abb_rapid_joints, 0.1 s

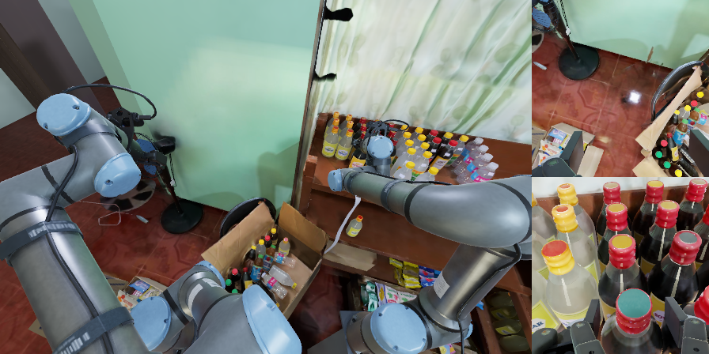R joints -78 -105 -112 -2 65 18, 707 -428 594, 77 -26 -58, -32 -95 0, 57. L joints -45 -54 -111 -84 70 40, 376 395 746, 48 0 -88, 2 -100 1, 88. Camera -109 41 1237, 68 -1 -74, 1 -100 3
T_ROB_R: MoveAbsJ [-78.0,-105.1,-112.4,-1.8,65.4,18.2], vmax, fine, tool0;
T_ROB_R: g_MoveTo 57.0;
T_ROB_L: MoveAbsJ [-44.7,-53.9,-110.9,-84.0,70.3,39.6], vmax, fine, tool0;
T_ROB_L: g_MoveTo 87.6;

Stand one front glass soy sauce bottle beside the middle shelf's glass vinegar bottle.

T_ROB_R: MoveAbsJ [-78.4,-106.2,-111.5,-1.5,65.6,18.0], vmax, fine, tool0;
T_ROB_R: g_MoveTo 15.6;
